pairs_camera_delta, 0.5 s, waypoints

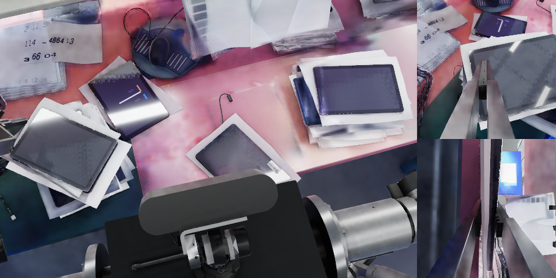R 162 147 1267, -65 -70 31, -1 -41 -91, 12. L -476 -45 1122, 39 -17 91, 80 55 -24, 0. Camera 1231, 0 -40 -92

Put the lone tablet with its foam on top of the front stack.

R: position x=-65 y=-62 z=-142 rotation rx=+0.2 ry=-1.2 rz=-3.2 grip=-12 | L: position x=+0 y=+0 z=+0
